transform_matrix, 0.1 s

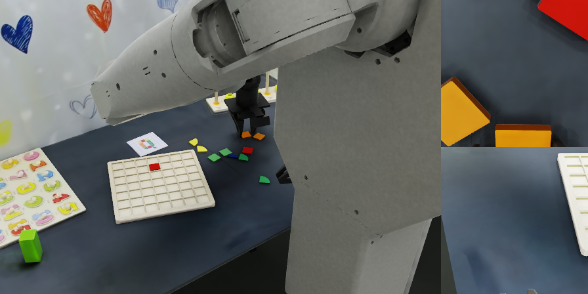R 190 -5 118, 38 86 -33, 91 -41 -1, 10. L 478 -163 14, 1 -2 -100, 35 94 -1, 34. Camera -370 612 779, 63 -51 -58, -63 -78 0
right matrix: 0.145 0.913 0.382 0.190 0.302 -0.408 0.862 -0.005 0.942 -0.010 -0.334 0.118; gripper: 0.010
left matrix: -0.938 0.346 0.011 0.478 0.346 0.938 -0.018 -0.163 -0.017 -0.013 -1.000 0.014; gripper: 0.034

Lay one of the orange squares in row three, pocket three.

right matrix: 0.144 0.913 0.381 0.190 0.302 -0.407 0.862 -0.005 0.942 -0.009 -0.335 0.118
left matrix: -0.937 0.350 0.007 0.476 0.350 0.937 -0.009 -0.162 -0.009 -0.006 -1.000 0.010; gripper: 0.035
